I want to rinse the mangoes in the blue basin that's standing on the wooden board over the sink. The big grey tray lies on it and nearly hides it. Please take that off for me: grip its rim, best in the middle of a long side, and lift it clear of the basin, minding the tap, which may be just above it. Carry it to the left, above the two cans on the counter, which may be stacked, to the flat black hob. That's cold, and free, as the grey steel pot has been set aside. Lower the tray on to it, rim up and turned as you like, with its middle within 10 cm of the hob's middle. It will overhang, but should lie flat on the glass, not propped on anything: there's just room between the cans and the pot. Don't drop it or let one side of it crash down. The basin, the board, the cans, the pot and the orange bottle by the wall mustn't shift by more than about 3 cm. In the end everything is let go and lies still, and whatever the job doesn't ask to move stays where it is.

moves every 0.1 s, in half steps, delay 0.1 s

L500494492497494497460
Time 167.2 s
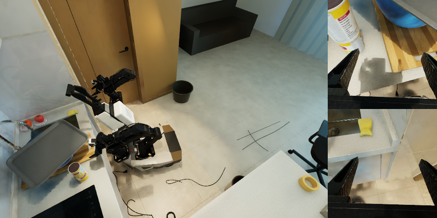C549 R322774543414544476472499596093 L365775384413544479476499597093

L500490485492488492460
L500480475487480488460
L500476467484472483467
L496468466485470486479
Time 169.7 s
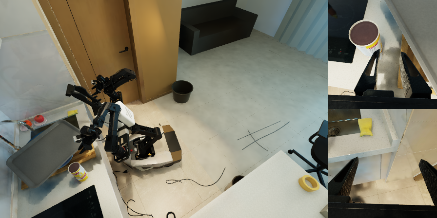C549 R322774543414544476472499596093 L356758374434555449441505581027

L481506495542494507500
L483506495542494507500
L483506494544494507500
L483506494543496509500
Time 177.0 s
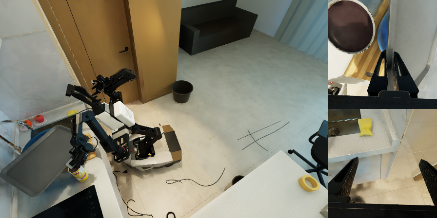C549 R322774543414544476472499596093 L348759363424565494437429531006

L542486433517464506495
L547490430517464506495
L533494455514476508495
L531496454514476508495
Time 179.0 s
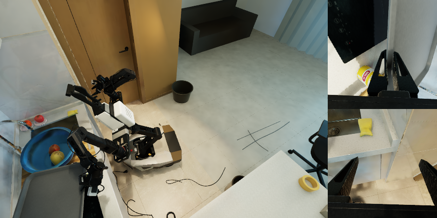C549 R322774543414544476472499596093 L382757313440564451435426484006

L527548470503488503494
L533564461506484502494
L526576472506488502494
L518580480506492502494
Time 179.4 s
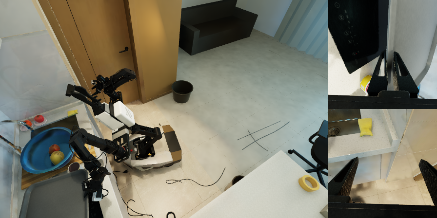C549 R322774543414544476472499596093 L387764306444563446436426479006

L516584488506494502494
L512558495506496502494
L511560499506496502494
L507568496504496499494
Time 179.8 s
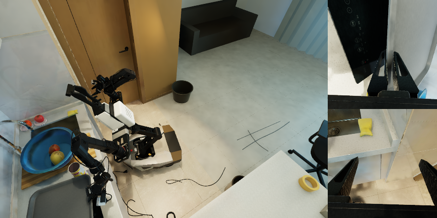C549 R322774543414544476472499596093 L389776303446564445436426477006

L509586496506496500494
L508564502508496502494
L507564504508498500494
L508566500
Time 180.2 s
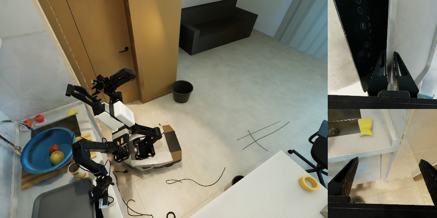C549 R322774543414544476472499596093 L389788302447565446436427476006

L506572502
L507568506506496500494
L507556506506496500494
L507544504
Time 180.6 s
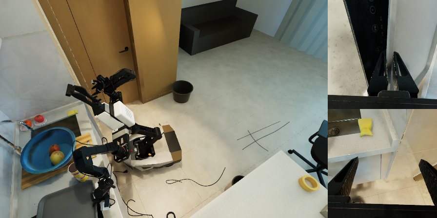C549 R322774543414544476472499596093 L389798301447565446435428476006

L507536504
L507530504
L505526503502498499494
L505524503
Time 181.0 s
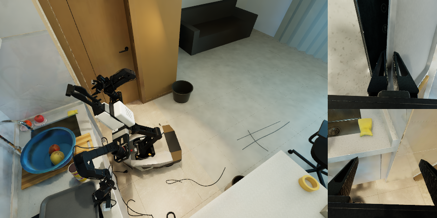C549 R322774543414544476472499596093 L390804301447566446435428476006

L503522503
L505524503
L507524504505496497495
L507518504505496497495
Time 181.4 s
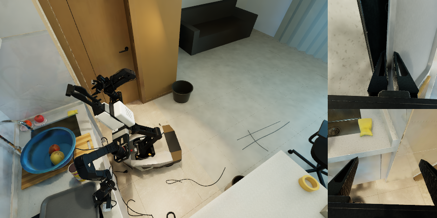C549 R322774543414544476472499596093 L389806301447566446435428476006

L507512504
L507510504
L505510503
L505510505
L507510506
L507510504
L505510505
L503508503
L503506503
L503506503
L503504503
L504504501
L503498503502498501540
L503494505502498501540
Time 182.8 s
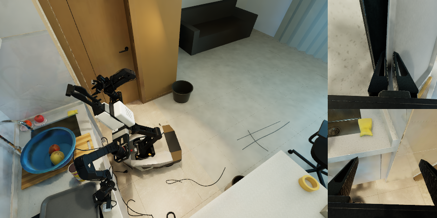C549 R322774543414544476472499596093 L389806301447566446434428477009

L512482516502498499540
L524480527506494500540
L531460541510492503540
L528436544503498503532
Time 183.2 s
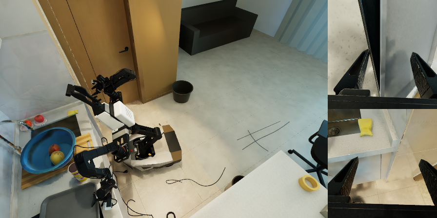C549 R322774543414544476472499596093 L392803304448567447434429476068

L524424533498500501516
L518426519494500500505
L506452508
L500474500
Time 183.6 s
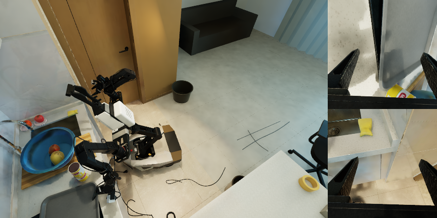C549 R322774543414544476472499596093 L397793311449568448434430473092

L495488497
L497490497
L497492497
L497492497
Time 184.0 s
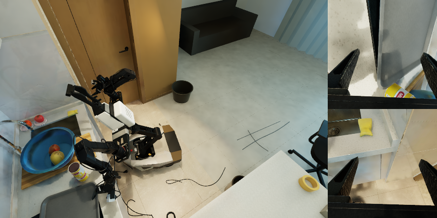C549 R322774543414544476472499596093 L397792311449568447434429473092

L499494498
L501494498
hold
hold
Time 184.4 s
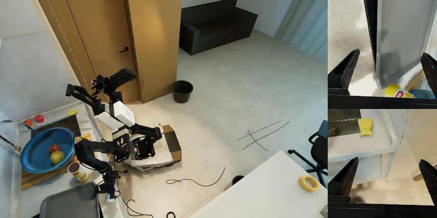C549 R322774543414544476472499596093 L397791311448567447435429474092

hold
hold
hold
hold
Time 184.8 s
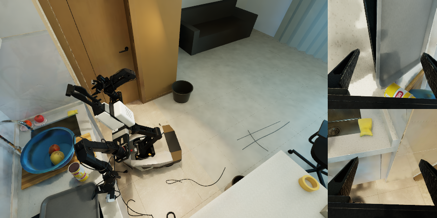C549 R322774543414544476472499596093 L397791311448567447435429474092

hold
hold
hold
hold
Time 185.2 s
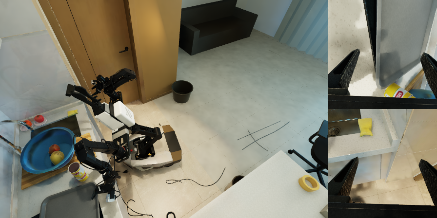C549 R322774543414544476472499596093 L397791311448567447435429474092

hold
hold
hold
hold
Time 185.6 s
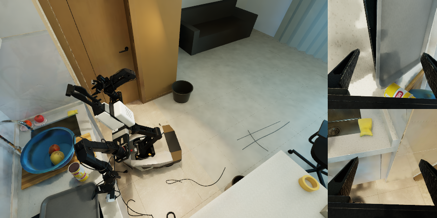C549 R322774543414544476472499596093 L397791311448567447435429474092

done
